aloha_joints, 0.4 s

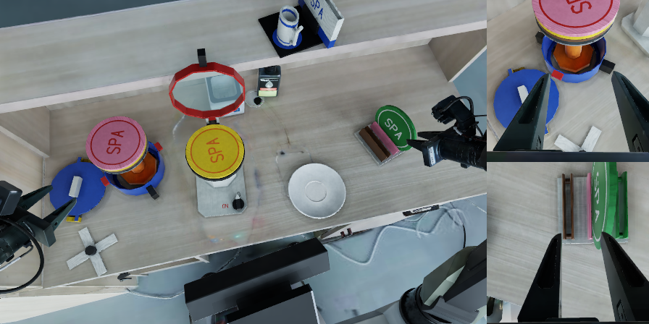R joints -44 93 -34 -12 40 -39, 301 -469 148, 64 14 -75, 18 -98 -3, 30. L joints 9 92 -43 -22 -46 33, 392 278 222, 62 -61 -50, -71 -70 -1, 50. Camera 140 0 792, 34 -12 -93, -32 -95 0
[0.164, 1.608, -0.752, -0.389, -0.805, 0.571, 0.48, -0.763, 1.626, -0.586, -0.217, 0.706, -0.685, 0.29]

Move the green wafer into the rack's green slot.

[0.164, 1.608, -0.752, -0.389, -0.805, 0.571, 0.49, -0.779, 1.683, -0.673, -0.148, 0.691, -0.743, 0.28]
